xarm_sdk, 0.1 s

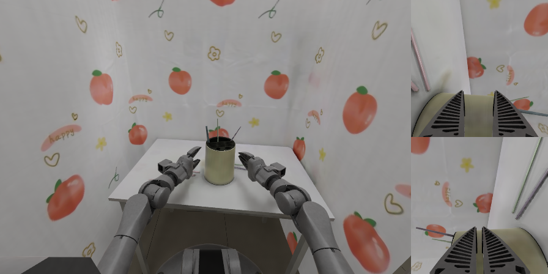R 447 -157 137, 95 29 -12, -11 -7 -99, 11. L 460 57 133, 91 -40 -13, 11 -7 99, 63. Base. Camera -241 25 594, 89 -1 -46, 0 -100 0
right.set_servo_cartesian([446.9, -157.4, 137.1, -97.1, -1.7, -72.5])
right.set_gripper_position(77)
left.set_servo_cartesian([460.0, 57.5, 133.3, 97.4, -1.4, 65.8])
left.set_gripper_position(448)
base.move(0.0, 0.0, 0.0)

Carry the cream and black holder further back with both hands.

right.set_servo_cartesian([446.9, -157.4, 137.1, -97.2, -1.6, -72.5])
right.set_gripper_position(74)
left.set_servo_cartesian([461.1, 57.2, 134.4, 97.3, -1.5, 66.0])
left.set_gripper_position(462)
